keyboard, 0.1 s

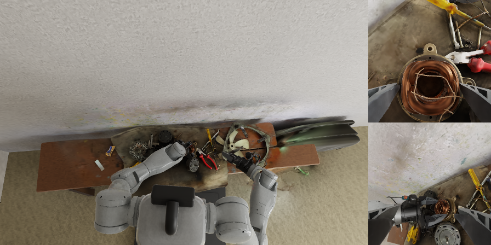R 253 1236 224, -68 39 62, 56 82 9, 79. L 41 1433 296, 33 90 28, 65 0 -76, 79. Camera 1494, 1 95 32, 100 -1 0

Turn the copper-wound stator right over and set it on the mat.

L> d1 x1
